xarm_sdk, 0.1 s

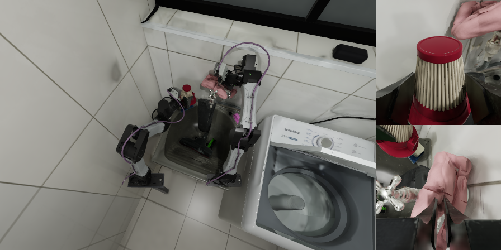R 461 -193 316, 50 67 -55, 86 -34 37, 9. L 461 -9 227, 80 -59 13, -60 -80 3, 73. Camera -128 -37 970, 46 2 -89, 1 -100 -2
right.set_servo_cartesian([460.7, -192.8, 315.8, 146.3, -48.4, 94.9])
right.set_gripper_position(90)
left.set_servo_cartesian([461.5, -9.0, 226.7, 12.8, -82.4, 130.8])
left.set_gripper_position(714)

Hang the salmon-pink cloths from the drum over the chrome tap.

right.set_servo_cartesian([460.5, -192.9, 315.6, 146.4, -48.3, 94.7])
right.set_gripper_position(22)
left.set_servo_cartesian([413.7, -8.4, 255.1, 1.7, -75.0, 137.8])
left.set_gripper_position(395)
